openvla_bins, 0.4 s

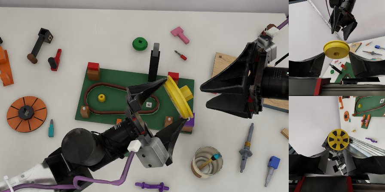R 126 -5 561, -87 -10 48, 34 57 75, 54. L 56 12 590, 87 -50 -2, 49 83 28, 88. Camera 863, 4 -44 -90

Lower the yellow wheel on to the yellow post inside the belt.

123 130 134 101 128 133 146 125 130 131 155 99 132 130
